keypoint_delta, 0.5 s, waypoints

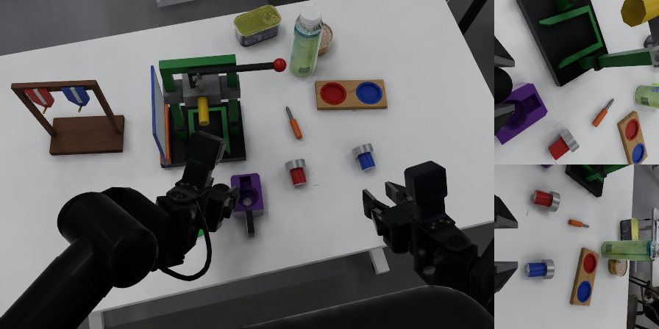R 227 783 277, -25 64 73, 94 0 33, 35. L -48 815 299, 27 78 56, 92 -5 -38, 39. Camera 900, 0 92 39, 100 0 0

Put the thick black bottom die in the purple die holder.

R500500500496500498504500501 L538505503462505512534501481
